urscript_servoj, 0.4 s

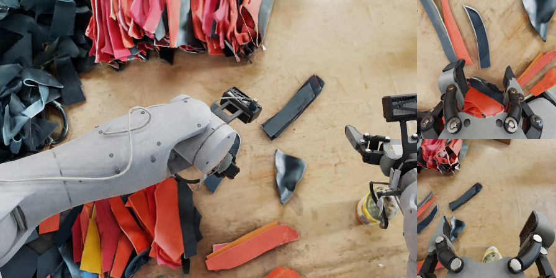R joints -88 -80 92 -125 -76 -3 63, 462 -237 205, 81 14 -57, 16 -99 -2, 121. L joints 15 -67 1 -84 8 22 -64, 409 38 84, 6 -16 -99, -61 -79 9, 61. Camera 191 50 1025, 27 1 -96, 4 -100 0
servoj([-1.5435, -1.3984, 1.6140, -2.1890, -1.3344, -0.0594, 1.0988]) # right
rq_move(0) # right
servoj([0.2556, -1.1743, 0.0240, -1.4674, 0.1438, 0.3911, -1.1114]) # left
rq_move(127) # left

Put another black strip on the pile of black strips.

servoj([0.2966, -1.1813, -0.0586, -1.2948, 0.1513, 0.3139, -1.0947]) # left
rq_move(124) # left
